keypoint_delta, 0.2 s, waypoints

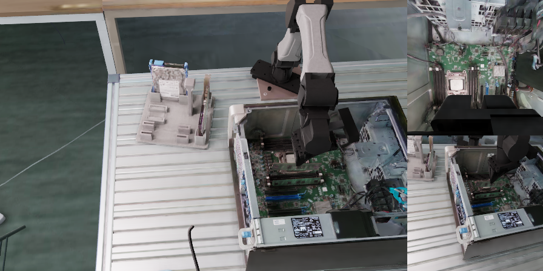R 247 1000 653, 22 97 -6, 9 -9 -99, 0. Camera 1119, 0 80 59, 100 0 0

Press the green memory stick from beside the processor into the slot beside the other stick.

R500522500500500506500502515
